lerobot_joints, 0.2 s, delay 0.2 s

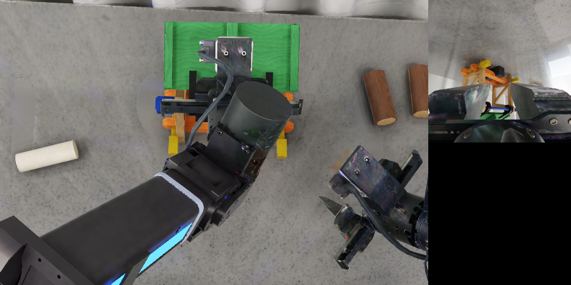R joints 0 104 39 8 -37 -41, 358 -154 124, 45 57 -69, -78 62 1, 31. L joints -37 129 78 14 -32 -19, 504 -14 177, 87 1 -50, 0 100 1, 14. Camera 163 2 834, 35 1 -94, 2 -100 0
{"right_j1.pos": -0.2, "right_j2.pos": 103.6, "right_j3.pos": 39.2, "right_j4.pos": 8.0, "right_j5.pos": -36.7, "right_j6.pos": -40.9, "right_grip.pos": 37, "left_j1.pos": -36.9, "left_j2.pos": 128.6, "left_j3.pos": 77.8, "left_j4.pos": 14.4, "left_j5.pos": -32.1, "left_j6.pos": -19.2, "left_grip.pos": 16}

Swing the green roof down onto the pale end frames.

{"right_j1.pos": -0.2, "right_j2.pos": 103.6, "right_j3.pos": 39.2, "right_j4.pos": 8.0, "right_j5.pos": -36.7, "right_j6.pos": -40.9, "right_grip.pos": 38, "left_j1.pos": -38.3, "left_j2.pos": 130.1, "left_j3.pos": 70.0, "left_j4.pos": 35.2, "left_j5.pos": -36.2, "left_j6.pos": -13.2, "left_grip.pos": 0}
